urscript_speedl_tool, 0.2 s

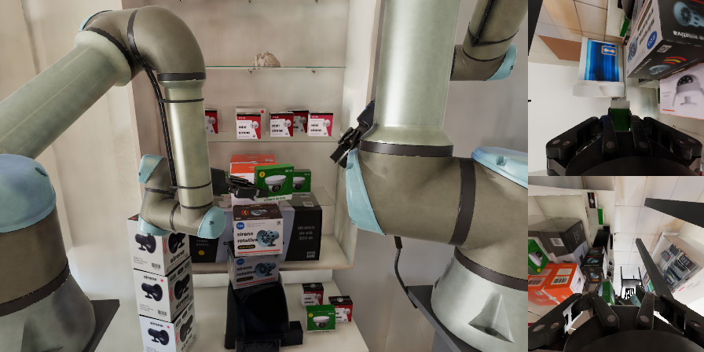R 201 188 810, -62 78 -4, 7 0 -100, 70. L -7 275 821, 92 27 27, -28 0 96, 30. Camera 856, 0 27 96, 100 0 0

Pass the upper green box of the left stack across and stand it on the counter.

speedl(in_tool([0.000, 0.000, 0.000, 0.00, 0.00, 0.00]), a=5) # right
rq_move(51) # right
speedl(in_tool([-0.042, -0.094, 0.219, 0.51, -0.01, 0.15]), a=5) # left
rq_move(254) # left
